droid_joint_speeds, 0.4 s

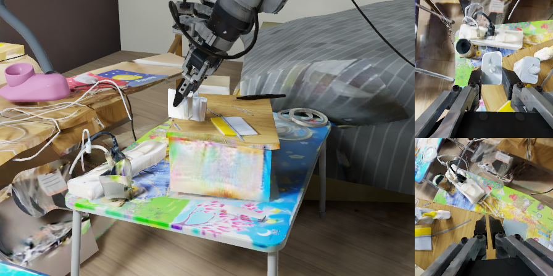R joints 40 58 -107 63 119 -34 -26, 657 -149 169, 24 52 -82, 47 -80 -37, 6. L joints -37 -57 88 -100 -140 14 -54, 584 86 180, 52 -3 -85, -13 -99 -4, 27. Camera 296 880 457, 27 -88 -38, -96 -29 1

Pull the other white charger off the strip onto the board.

[0.40, -0.38, -0.51, 0.34, -0.83, 0.43, -0.49, 0.81, 0.22, 0.01, -0.09, -0.10, 0.15, -0.12, -0.13, 1.00]
